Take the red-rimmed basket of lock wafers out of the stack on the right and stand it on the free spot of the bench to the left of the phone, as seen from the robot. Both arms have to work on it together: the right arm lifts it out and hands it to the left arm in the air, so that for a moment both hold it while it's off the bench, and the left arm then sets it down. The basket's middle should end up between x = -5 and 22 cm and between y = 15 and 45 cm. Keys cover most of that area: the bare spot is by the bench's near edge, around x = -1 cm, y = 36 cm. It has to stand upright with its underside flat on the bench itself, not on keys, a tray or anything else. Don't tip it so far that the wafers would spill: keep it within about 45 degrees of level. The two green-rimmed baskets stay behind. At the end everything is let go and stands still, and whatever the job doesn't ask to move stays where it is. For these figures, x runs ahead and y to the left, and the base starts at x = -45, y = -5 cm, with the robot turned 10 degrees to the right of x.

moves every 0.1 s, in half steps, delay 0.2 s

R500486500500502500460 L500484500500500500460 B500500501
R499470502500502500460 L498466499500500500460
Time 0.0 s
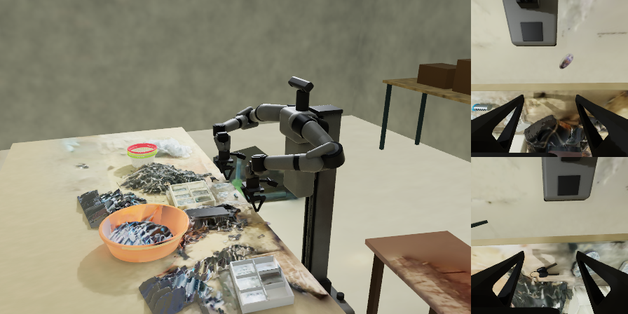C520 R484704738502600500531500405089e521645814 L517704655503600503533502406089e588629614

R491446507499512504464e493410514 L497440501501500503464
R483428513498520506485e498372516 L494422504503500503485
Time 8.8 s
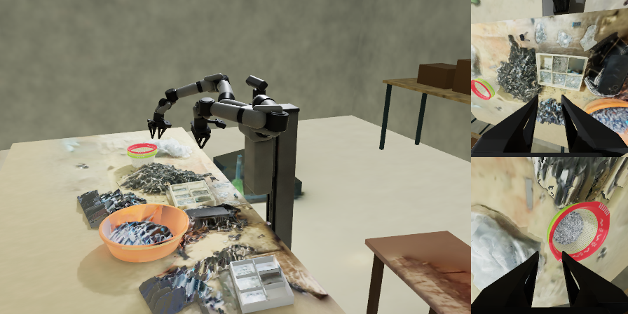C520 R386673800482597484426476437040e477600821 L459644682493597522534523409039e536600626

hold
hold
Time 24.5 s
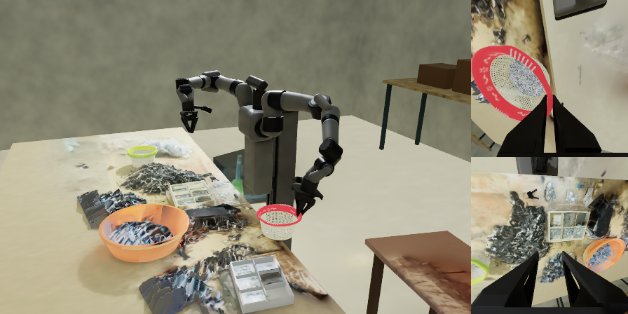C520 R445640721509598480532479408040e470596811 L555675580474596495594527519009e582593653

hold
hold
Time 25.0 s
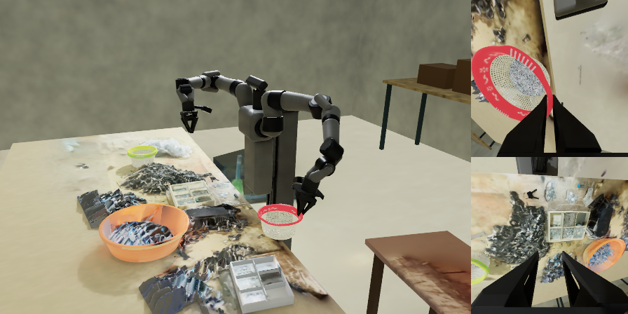C520 R445640721509598480532479408040e470596811 L555675580473596494594528519009e582593653

L501514503
L504514501
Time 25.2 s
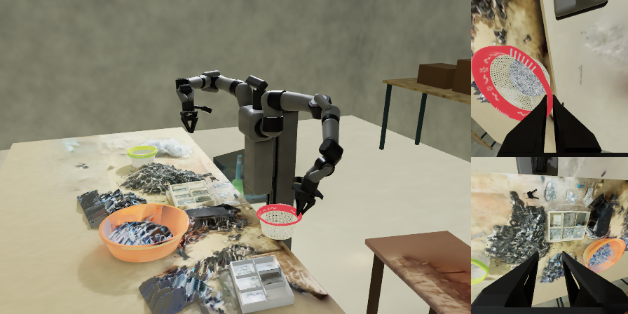C520 R445640721509598480532479408040e470596811 L554675580473596495594528518009e582593653

L506516500
L504514499
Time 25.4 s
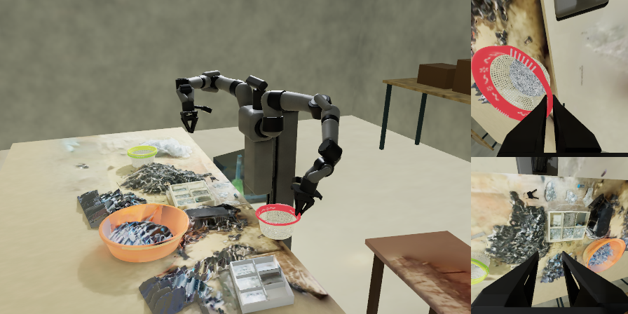C520 R445640721509598480532479408040e470596811 L554675581472596495594528517009e582593653

L503516499
L503514499
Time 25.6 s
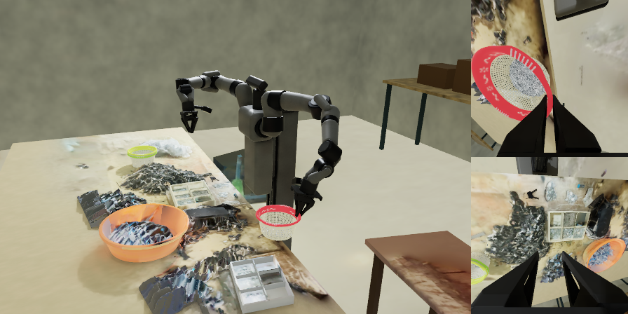C520 R445640721509598480532479408040e470596811 L554676581472596495594528517009e582593652

L504514501
L506516502
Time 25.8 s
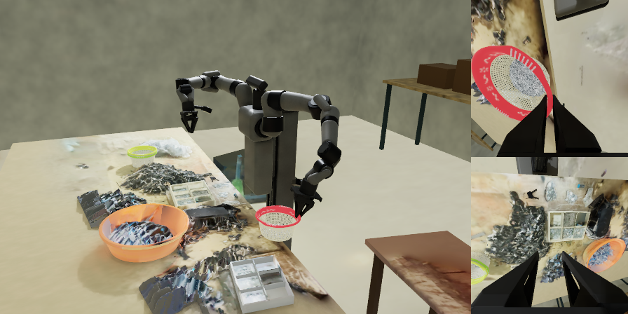C520 R445640721509598480532479408040e470596811 L553677581472596495594528517009e582593652

L504512499
L505512498
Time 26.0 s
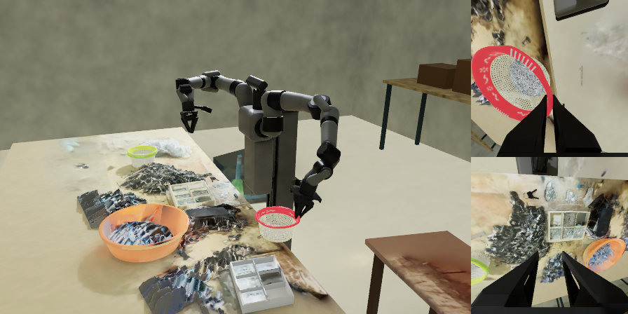C520 R445640721509598480532479408040e470596811 L553678581472596495594528517009e581593652

L504512499
L504514499
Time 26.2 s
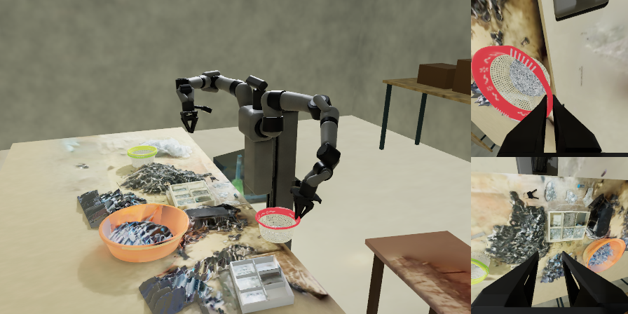C520 R445640721509598480532479408040e470596811 L553679582472596495594528517009e581593652

L506516500
L506516500
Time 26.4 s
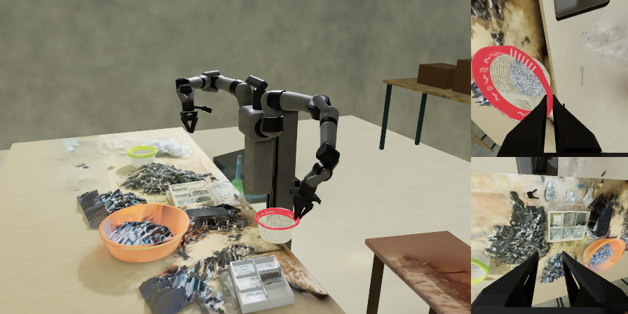C520 R445640721509598480532479408040e470596811 L553680581472596495594528517009e581593652

L503514499
L504514499
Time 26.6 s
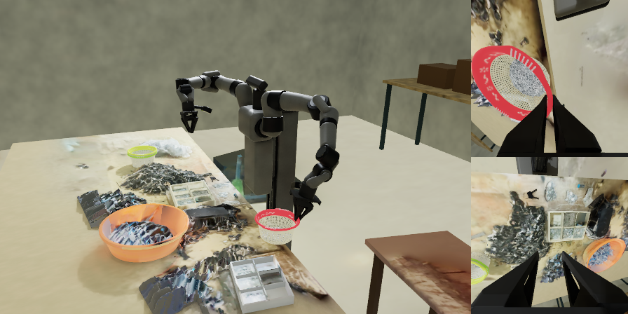C520 R445640721509598480532479408040e470596811 L553681582472596495594528517009e581593652

L504514499
L504516501
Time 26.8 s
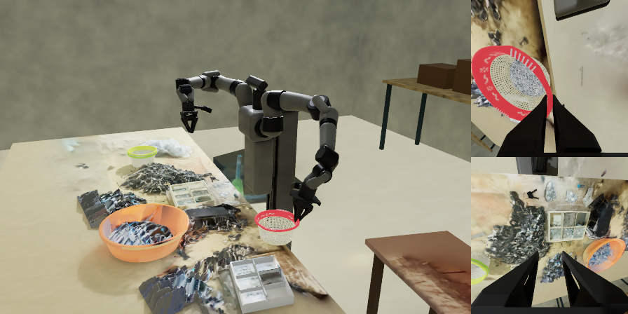C520 R445640721509598480532479408040e470596811 L553682582472596495594528517009e581593651

L506516502
L504514501
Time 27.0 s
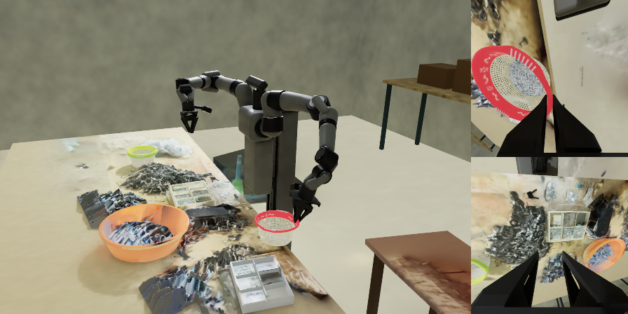C520 R445640721509598480532479408040e470596811 L553682582472596495594528517009e580593651

L505510498
L505512498
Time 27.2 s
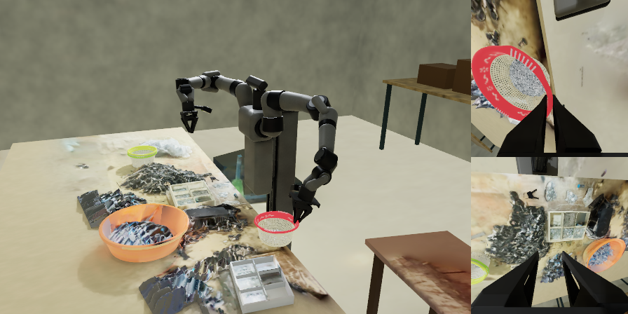C520 R445640721509598480532479408040e470596811 L553684582472596495594528517009e580594651

L507514498
L509516499
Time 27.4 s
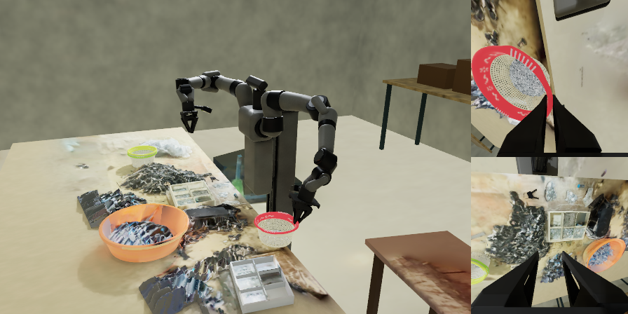C520 R445640721509598480532479408040e470596811 L552684582472596495594528517009e580594651

L510514497
L508514496
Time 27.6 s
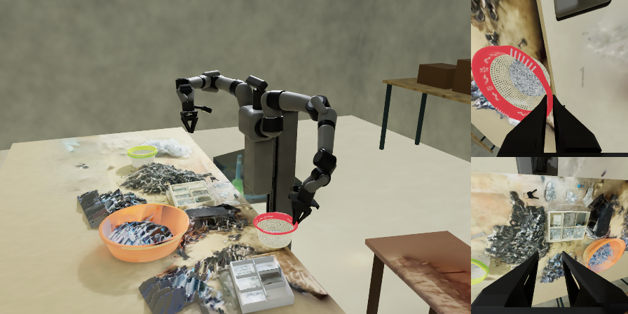C520 R445640721509598480532479408040e470596811 L552685583472596495594529517009e579594650

L508514494
L510514497
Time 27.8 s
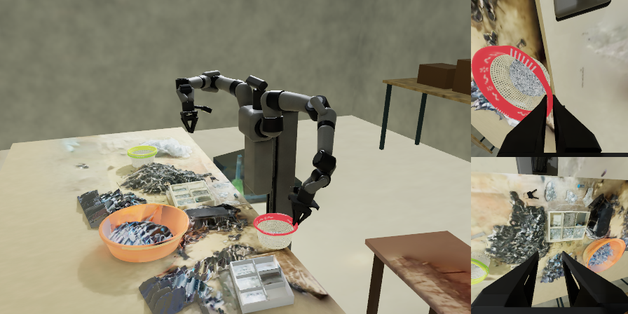C520 R445640721509598480532479408040e470596811 L552686583472596495594529517009e579594650

L510514495
L510510497
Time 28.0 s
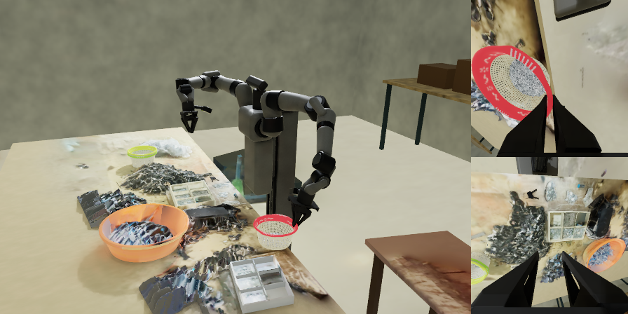C520 R445640721509598480532479408040e470596811 L552687583472596495594529517009e578594649

L510510495
L511514498
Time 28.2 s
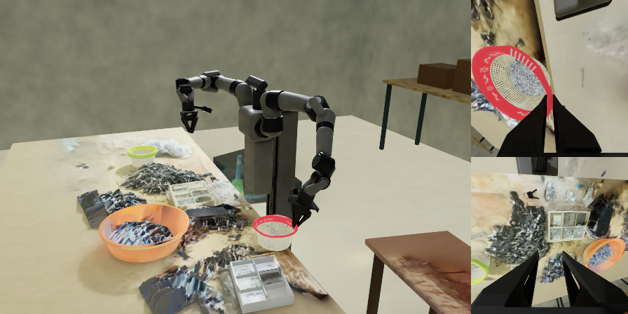C520 R445640721509598480532479408040e471596811 L552688583472596495594529517009e578594649

L510512497
L510512497
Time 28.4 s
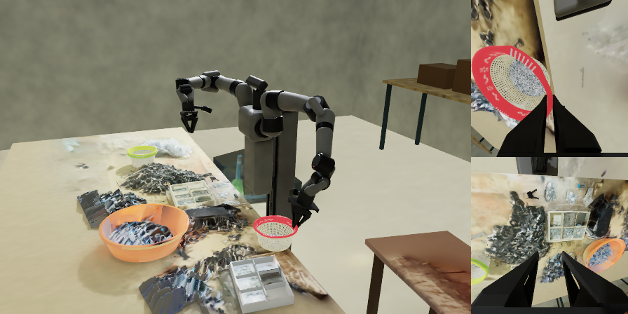C520 R445640721509598480532479408040e471596811 L552689583472596495594529517009e577594648

L508514496
L508510494
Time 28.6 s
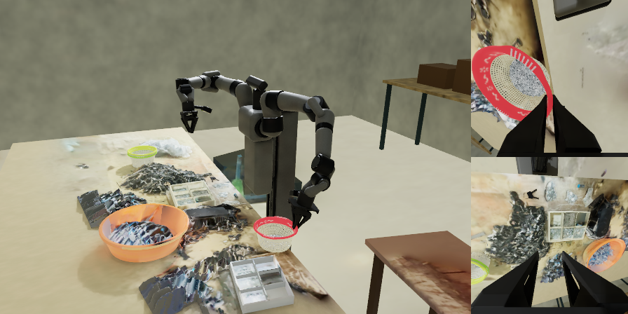C520 R445640721509598480532479408040e471596811 L552689583472596495594529517009e577594648

L510510495
L512512496
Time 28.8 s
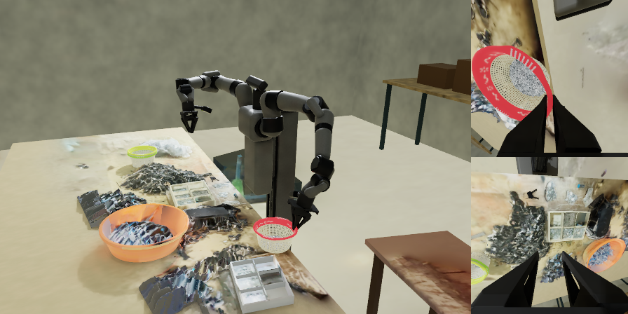C520 R445640721509598480532479408040e471596811 L552690583472596495594529517009e576594647

L510514497
L510514497
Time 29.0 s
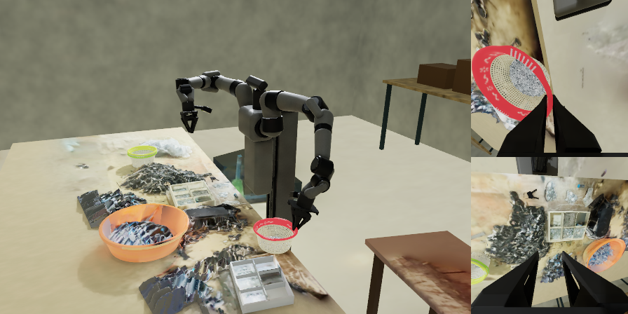C520 R445640721509598480532479408040e471596811 L552691583472596495594529517009e575594647

L510514497
L500500500500500500492
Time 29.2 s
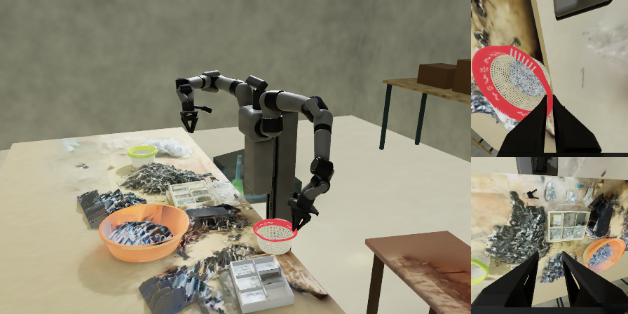C520 R445640721509598480532479408040e471596811 L552692582471596495594529517009e575594647

L500500500
L504500501
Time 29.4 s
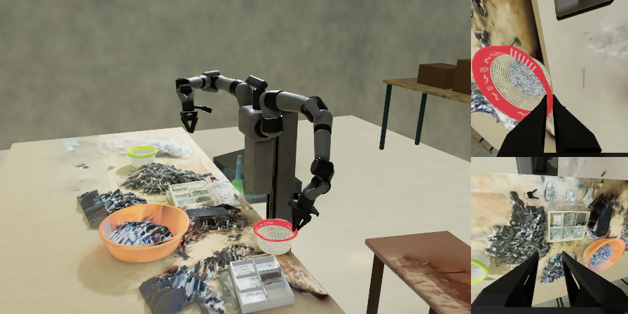C520 R445640721509598480532479408040e470596811 L552692582471595495594530517009e575594646

L506504502
L506504502
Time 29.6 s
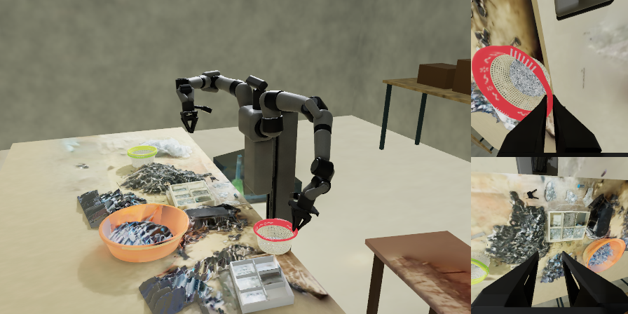C520 R445640721509598480532479408040e470596811 L552692582471595495594530517009e575594646

L506504502501500498532
L506504502501500498532
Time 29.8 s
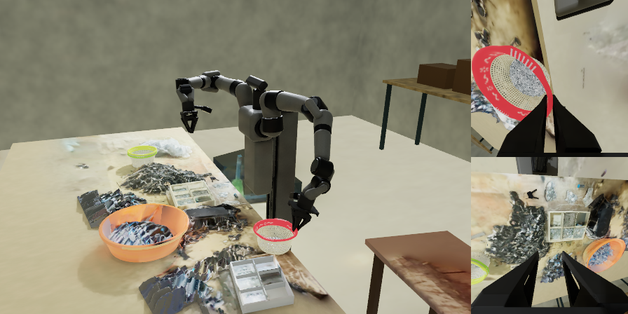C520 R445640721509598480532479408040e470596811 L552692582471596495594530517009e575594646

L508504503501500498526
L506504502501500498506
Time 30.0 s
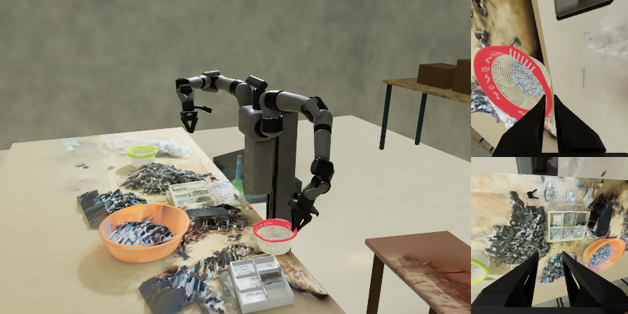C520 R445640721509598480532479408040e470596811 L552692582471595495594530517024e575594646

L504502501
hold
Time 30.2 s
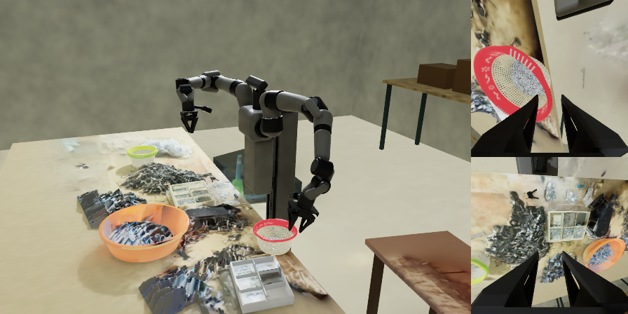C520 R445640721509598480532479408040e470596811 L552692582471595495594530517039e575594646

hold
L506486500
L510470501
L518446502
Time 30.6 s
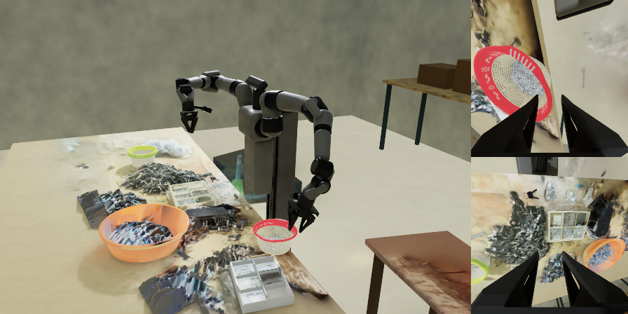C520 R445640721509598480532479408040e470596811 L552692583471596495594529517039e575594647

L525432502
L527432503
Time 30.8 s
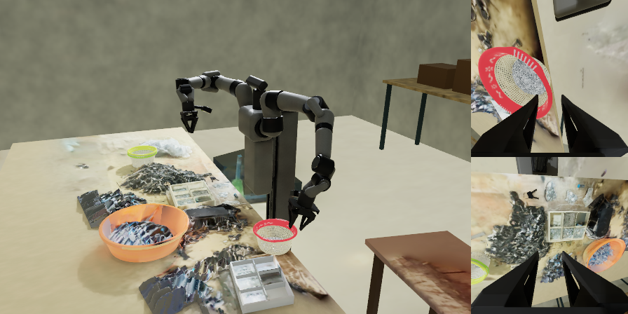C520 R445640721509598480532479408040e471596811 L553688583472596496594529517039e577594649

L524438504
L517456506
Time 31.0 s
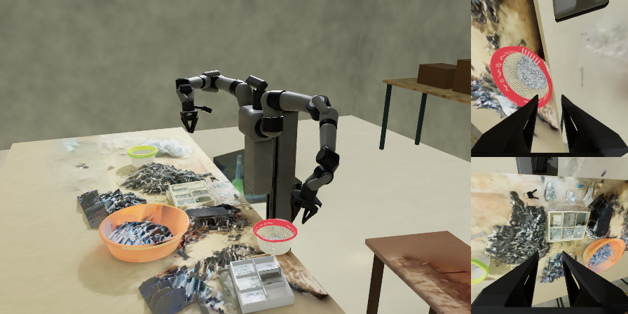C520 R445640721509598480532479408040e471596811 L555681583472596496594529517039e581594652

L509470503
L505488504
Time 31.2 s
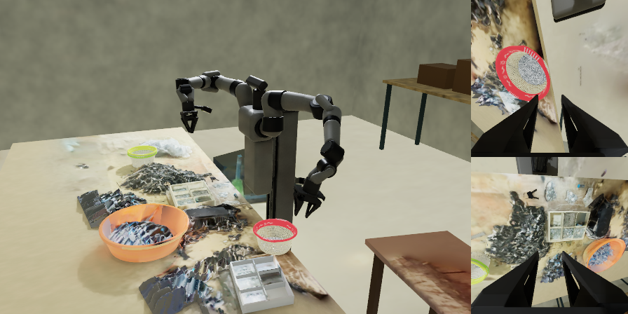C520 R445640721509598480532479408040e471596811 L557676583472596495595528516039e584593654

L499492502
L497496501
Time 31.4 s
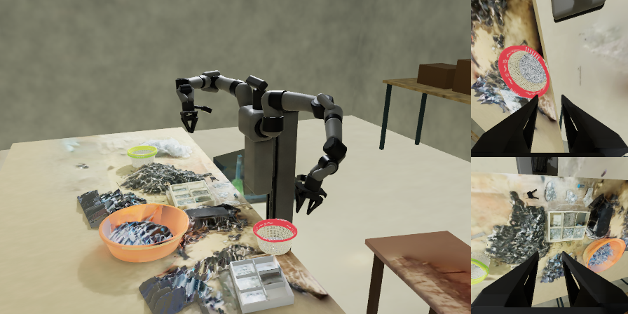C520 R445640721509598480532479408040e471596811 L558674583472596495595528517039e585593655

L497496501
hold
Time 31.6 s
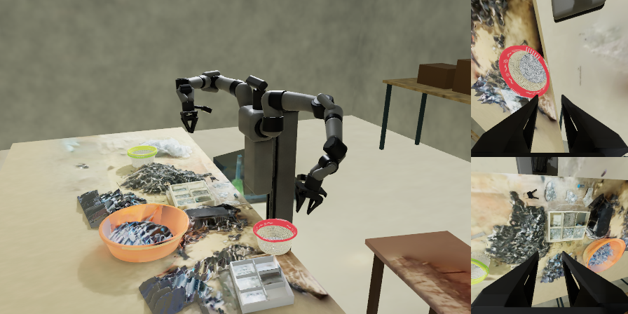C520 R445640721509598480532479408040e471596811 L558674583472596495594528517039e585593656

hold
hold
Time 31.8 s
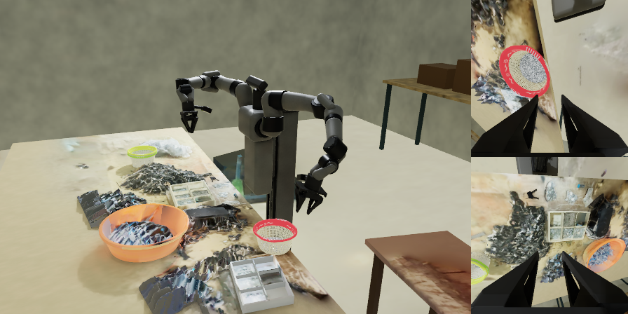C520 R445640721509598480532479408040e471596811 L558673583472596495594528517039e585593656

hold
hold
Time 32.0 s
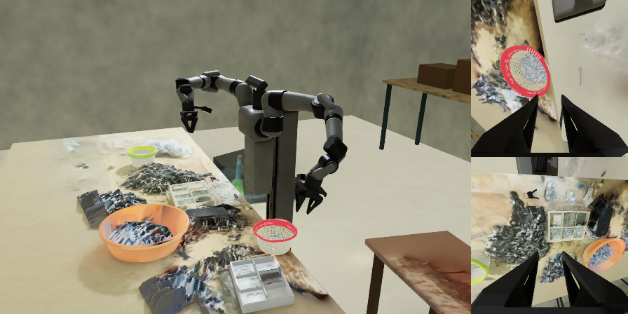C520 R445640721509598480532479408040e471596811 L558673583472596496594529517039e585593656

hold
hold
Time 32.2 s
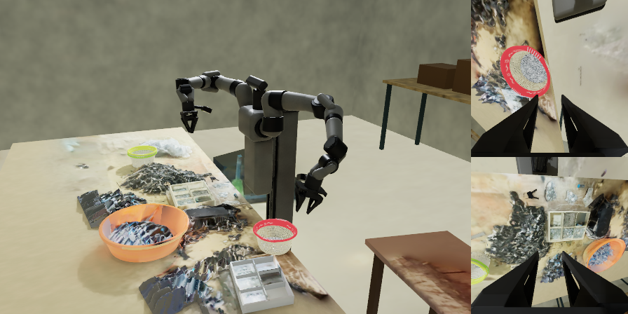C520 R445640721509598480532479408040e471596811 L558673584472596496594529517039e585593656

hold
hold
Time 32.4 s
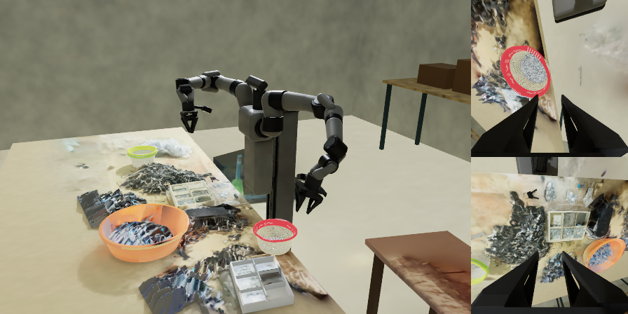C520 R445640721509598480532479408040e471596811 L558673584472596496594529517039e585593656

hold
hold
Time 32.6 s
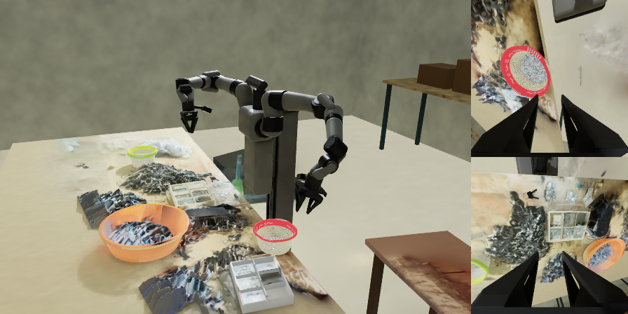C520 R445640721509598480532479408040e471596811 L558673584472596496594529517039e585593656

hold
hold
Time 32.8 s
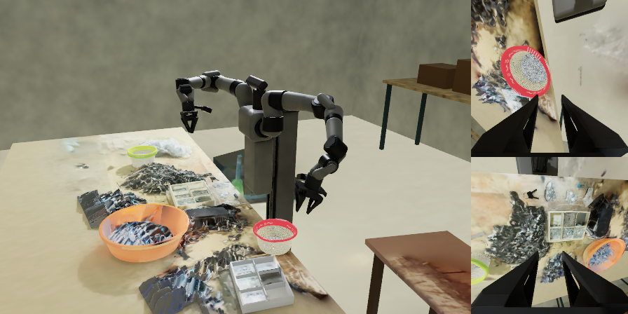C520 R445640721509598480532479408040e471596811 L558673584472596496594529517039e585593656

hold
hold
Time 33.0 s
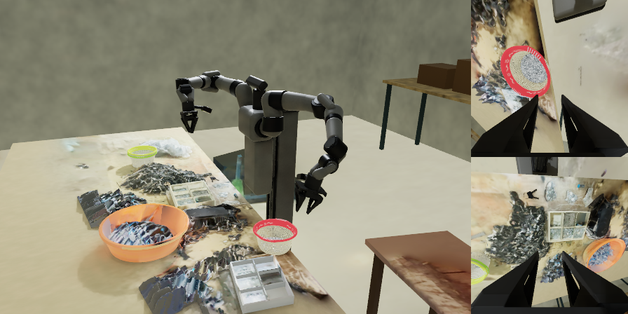C520 R445640721509598480532479408040e471596811 L558673584472596496594529517039e585593656

hold
hold
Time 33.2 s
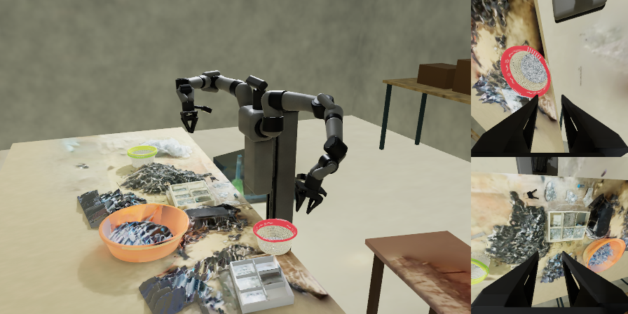C520 R445640721509598480532479408040e471596811 L558673584472596496594529517039e585593656

done
